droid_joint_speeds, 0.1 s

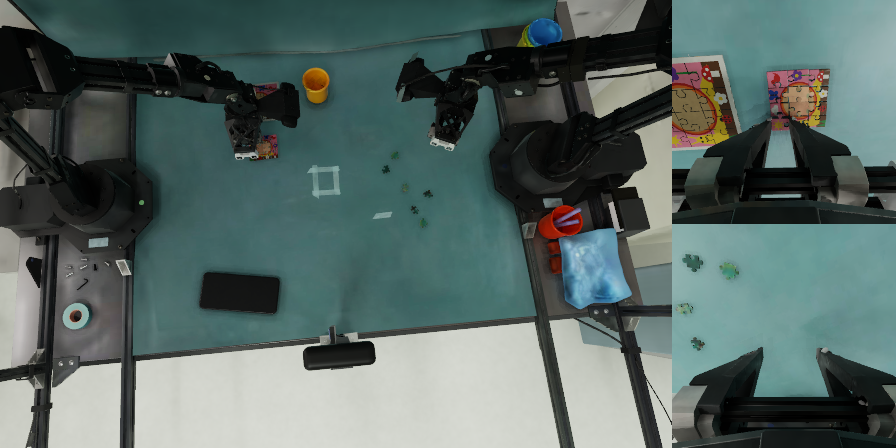R joints -25 -13 53 0 50 0, 89 -265 62, 0 0 -100, 91 -42 0, 54. L joints 22 14 31 -1 46 23, 131 151 17, -1 1 -100, -100 1 1, 17. Camera -271 -8 861, 21 -1 -98, -10 -100 -1

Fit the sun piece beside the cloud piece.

[0.00, 0.00, 0.00, 0.00, 0.00, 0.00, 0.18, -0.03, 0.00, 0.01, 0.00, 0.00, -0.15, 0.80]
